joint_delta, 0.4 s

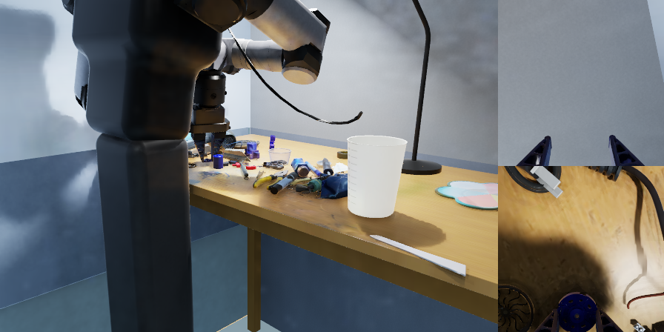R joints -74 -17 79 -113 -54 84 -48, 202 92 19, 9 24 -97, 94 -35 0, 26. L joints -3 12 -8 -139 -23 53 -102, 479 252 269, 97 18 -14, -13 95 28, 42. Camera -521 -820 277, 68 70 -24, 72 -70 0

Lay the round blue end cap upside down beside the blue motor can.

R503502506505505495497515 L500500500500500500500501
